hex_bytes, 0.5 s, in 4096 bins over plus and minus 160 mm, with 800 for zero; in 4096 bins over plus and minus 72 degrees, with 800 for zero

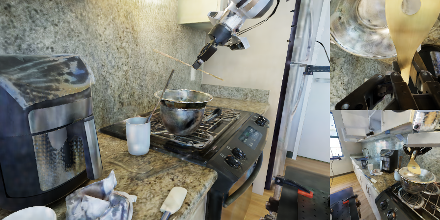R 122 31 800, -59 81 -3, 4 -1 -100, 21. Camera 355, 0 25 97, 100 -2 0

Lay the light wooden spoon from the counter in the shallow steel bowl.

7C07DAAC87FF802800FF1
